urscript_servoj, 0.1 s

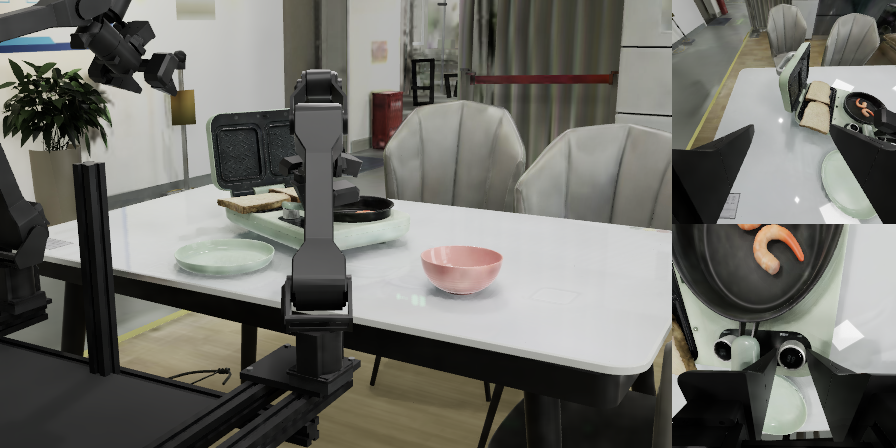R joints 32 134 127 -72 -3 57, 418 -20 78, 13 15 -98, -40 -89 -19, 32. L joints 1 71 83 -50 0 1, 351 301 302, 79 1 -61, 0 -100 -2, 86. Camera -827 -832 427, 83 51 -24, 52 -85 -1
servoj([0.5595, 2.3453, 2.2191, -1.2501, -0.0584, 0.9981]) # right
rq_move(160) # right
servoj([0.0145, 1.2363, 1.4421, -0.8654, 0.0024, 0.0194]) # left
rq_move(0) # left

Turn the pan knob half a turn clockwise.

servoj([0.5514, 2.3489, 2.2227, -1.2545, -0.0837, 1.4834]) # right
rq_move(169) # right
